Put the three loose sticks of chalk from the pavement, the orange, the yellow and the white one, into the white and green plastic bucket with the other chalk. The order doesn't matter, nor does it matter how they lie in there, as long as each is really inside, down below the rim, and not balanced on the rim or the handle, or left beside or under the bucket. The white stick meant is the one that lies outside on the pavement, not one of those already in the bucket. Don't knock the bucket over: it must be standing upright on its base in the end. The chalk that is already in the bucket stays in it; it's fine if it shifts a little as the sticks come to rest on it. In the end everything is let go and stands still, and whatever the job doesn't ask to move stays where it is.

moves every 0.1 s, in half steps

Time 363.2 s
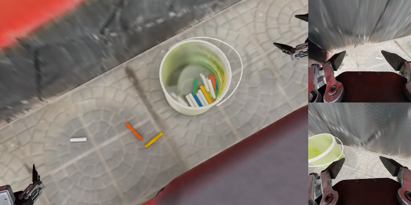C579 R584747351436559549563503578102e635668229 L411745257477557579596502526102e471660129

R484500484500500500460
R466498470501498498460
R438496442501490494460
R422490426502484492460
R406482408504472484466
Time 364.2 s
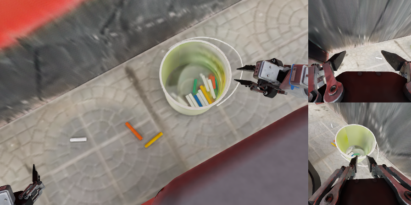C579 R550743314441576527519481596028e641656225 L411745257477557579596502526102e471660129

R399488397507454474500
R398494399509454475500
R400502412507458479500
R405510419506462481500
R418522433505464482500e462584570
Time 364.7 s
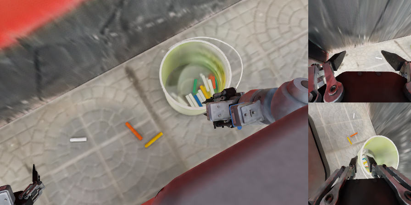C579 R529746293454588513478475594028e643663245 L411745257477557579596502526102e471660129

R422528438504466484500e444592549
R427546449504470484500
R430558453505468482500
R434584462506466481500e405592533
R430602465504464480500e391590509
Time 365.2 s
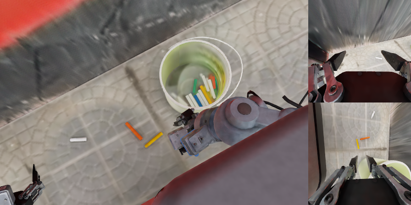C579 R512761281468594506447476581028e626685255 L411745257477557579596502526102e471660129

R444610474502476483500
R456606490503484490500
R474586497501492494500e446530462
R486564501e454522446
R497534496
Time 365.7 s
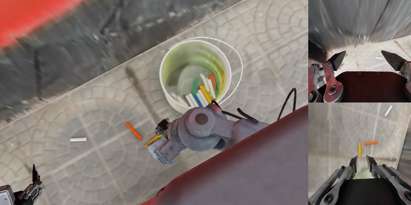C579 R503782279473596504437479575028e609696251 L411745257477557579596502526102e471660129

R504514500
hold
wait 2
R493526501
R487552500
R483572498
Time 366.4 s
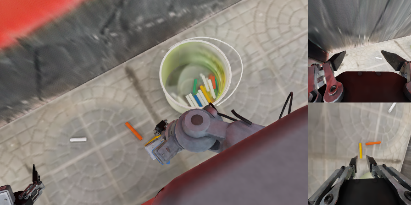C579 R501789279473596505438479575028e606697249 L411745257477557579596502526102e471660129

R479580500e456518485
R486564501498500499493e464514487
R495546502499500497493
R497526505501500498489
R495514502500500500493
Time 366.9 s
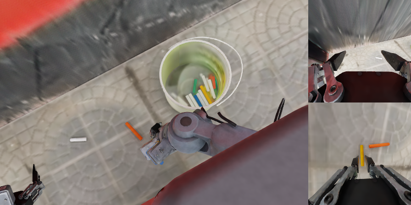C579 R499801279474596504437480575018e599700247 L411745257477557579596502526102e471660129

R497506501500500500481
R497502501500500500484
R500500500500500500492
R498500499500500500492
R498500499500500500492
hold
R498476499
R497452496
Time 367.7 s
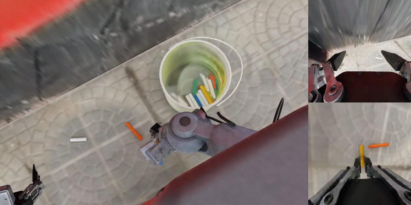C579 R498799279474597504437480575010e600700248 L411745257477557579596502526102e471660129

R495414497502494501492
R497388494502488501492
R495366504506466501492
R498358512507446499492
R502358535510436499492
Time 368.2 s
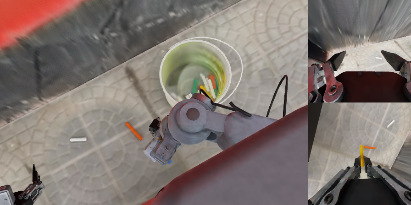C579 R500771279477597499417481553010e606696262 L411745257477557579596502526102e471660129

R506362544512434499492
R519378565513436498492
R530390580513436498492e526404730
R544420608515438497492
R545444611514440499492
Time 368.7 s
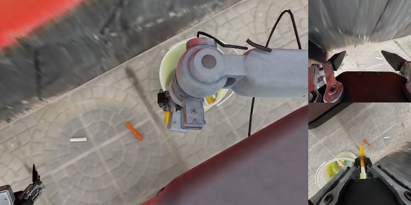C579 R508745295482598493402482496010e611681300 L411745257477557579596502526102e471660129

R548476605511446497492e534412580
R549496606509452496492e532412572
R551522603510460494492
R550538597507468495492
R541540568502482496492e517456523
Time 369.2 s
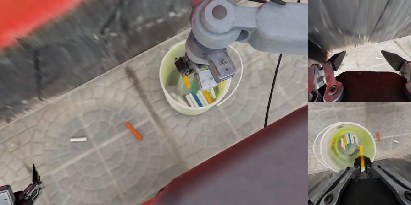C579 R519748318487599493410485459010e618666313 L411745257477557579596502526102e471660129

R531536551e511460522
R518520526
R509508509
hold
hold
R499522502
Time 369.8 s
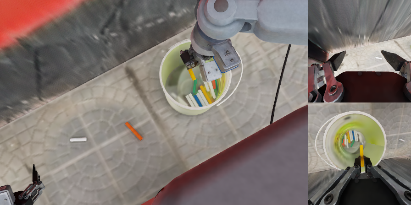C579 R522752324487599494411486458010e618662315 L411745257477557579596502526102e471660129

R496546503
R500586496
R501612494e475530496
R507632490e469534495
R509638496
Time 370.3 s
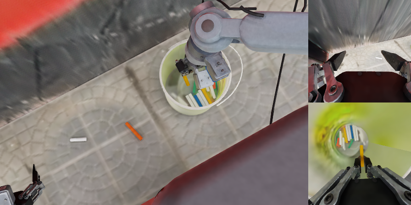C579 R520776324486599495411485457010e613668313 L411745257477557579596502526102e471660129

R512620495
R513602493
R508568498
R506544497
R504522500501500498518e488494514
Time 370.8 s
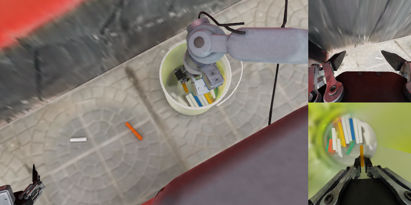C579 R521795324487599494411486457011e607675311 L411745257477557579596502526102e471660129

R504512497500500500518e492488519
R502502501500498500514
R504500505501500498505
hold
hold
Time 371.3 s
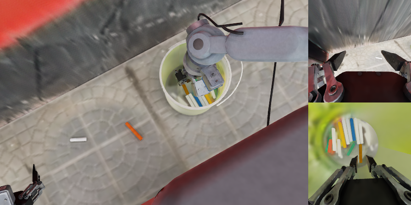C579 R521795324488599494411487457026e607674314 L411745257477557579596502526102e471660129

hold
hold
R500476500
R500452500
R496412503
R495384502
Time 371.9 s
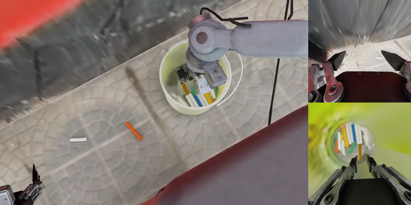C579 R523784323489599494410487458026e610669315 L411745257477557579596502526102e471660129

R487364500
R482356495
R466364479503492504500
R454374468503488504500
R436404447501484503500e459486537
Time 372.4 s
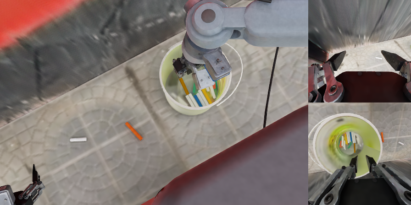C579 R517752318489599493412487454026e612662320 L411745257477557579596502526102e471660129

R424428438502484501500e433498543
R418466424503482499500
R414492419503482499500
R415534413500482500500
R418564421500482500500e390532511
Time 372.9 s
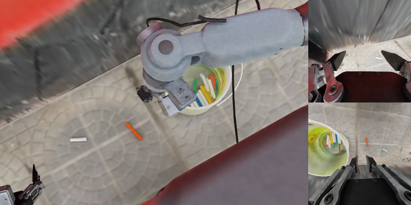C579 R495749298490599493420487441026e590669325 L411745257477557579596502526102e471660129

R439600428500484496500e399528502
R450616450503482495500
R471624466500488496500
R487624477500492496500
R503600490
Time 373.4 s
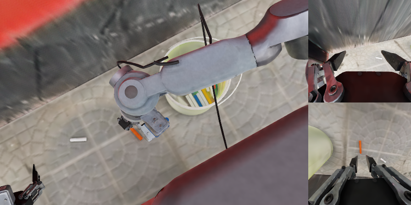C579 R484776288492599493428489432026e573677321 L411745257477557579596502526102e471660129

R506572494
R504536500
R504514497
R502502496
R500502496
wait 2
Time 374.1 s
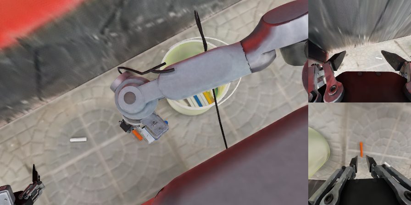C579 R484783288493600493427490432026e571680319 L411745257477557579596502526102e471660129

hold
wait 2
R500524496
R501548489
R505568487
R502574492
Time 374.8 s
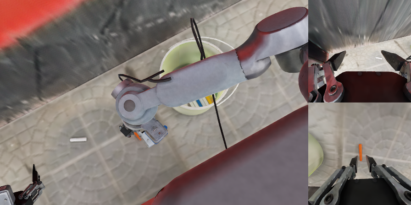C579 R484793285492599493428489431026e569683316 L411745257477557579596502526102e471660129

R502558496500502500494
R504540500501502498494
R502524501501502498490
R497514501500500500493
R501508503500500500481
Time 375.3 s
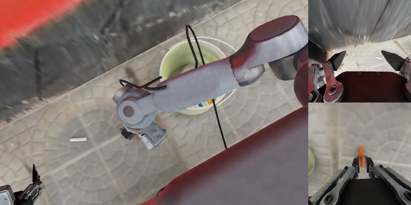C579 R484801285493599493428490432013e567685313 L411745257477557579596502526102e471660129

R502502501500500500484
R500500500500500500493
R500500500500500500493
R500500500500500500493
hold
R502478501
R503458504
R504422514
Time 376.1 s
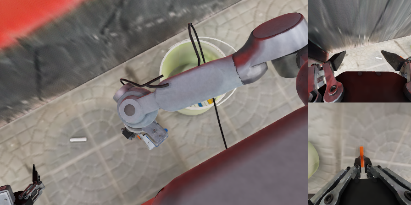C579 R485795285494600493427490432009e569683315 L411745257477557579596502526102e471660129

R507398520
R513380527502502501493
R516372529503502499493
R521372536504502500493
R526374539504502500493
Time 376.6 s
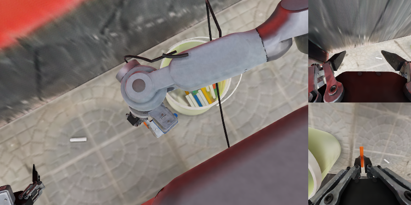C579 R492767291496600494426493433009e578673324 L411745257477557579596502526102e471660129

R539382550505502498493
R543388560507502499493
R554412568505502498493e552410546
R559430571505500498493e560402541
R571464584506502497493
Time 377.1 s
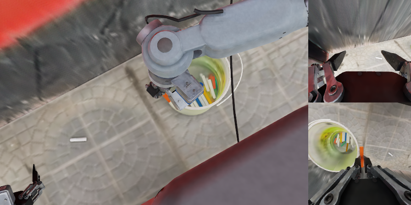C579 R506745307499600498425498434009e592655333 L411745257477557579596502526102e471660129

R574490578
R574520574504502497493
R568536571e552458496
R553540549e531464501
R543532542
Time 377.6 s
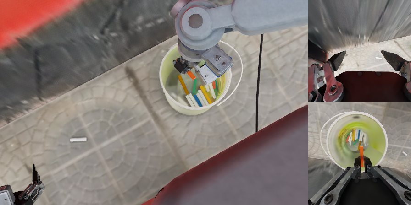C579 R521751322499600499425499434009e606646332 L411745257477557579596502526102e471660129

R518514521
R509504509
hold
hold
R502522501
R502544501
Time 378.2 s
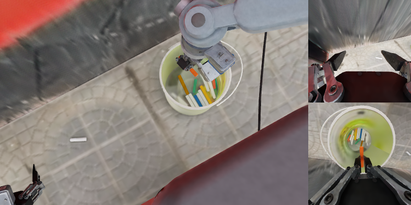C579 R523755324499600500425500434009e606647331 L411745257477557579596502526102e471660129

R505580496
R504606497
R509624496
R510630499
R509614500
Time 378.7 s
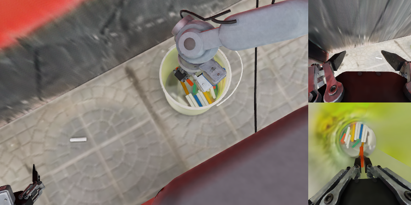C579 R522782324499600500425499434009e599658329 L411745257477557579596502526102e471660129

R509594500
R505562503
R504540500
R501520503501502498519e480500507
R501510503501502498519e483492511
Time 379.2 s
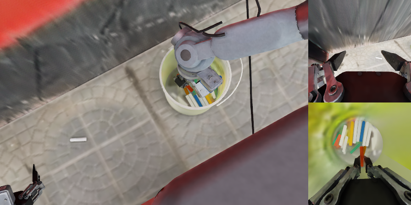C579 R524795323500600499424500435017e594663328 L411745257477557579596502526102e471660129

R499500506502500501515
R497498505
R500498504
R498498504
R498498504
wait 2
R500478500
